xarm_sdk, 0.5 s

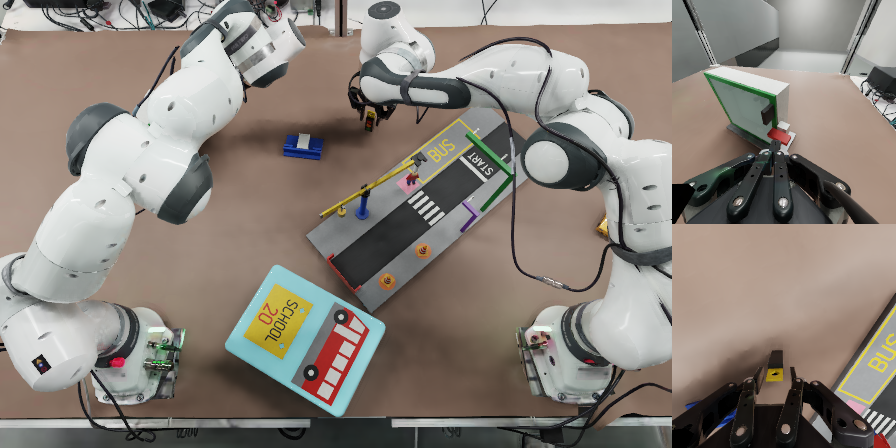R 597 -72 63, -9 2 -100, -38 -92 2, 43. L 594 395 144, -13 82 -56, 99 16 0, 0. Camera -80 21 1045, 34 1 -94, 0 -100 -1
right.set_servo_cartesian([597.2, -71.9, 63.1, 179.1, 5.1, -22.5])
right.set_gripper_position(429)
left.set_servo_cartesian([594.0, 395.0, 144.1, 179.9, -56.0, 99.2])
left.set_gripper_position(0)

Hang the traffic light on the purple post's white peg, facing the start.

right.set_servo_cartesian([601.2, -72.5, 51.9, 179.6, 4.1, -22.3])
right.set_gripper_position(426)
left.set_servo_cartesian([592.8, 395.6, 143.4, 180.0, -55.9, 99.1])
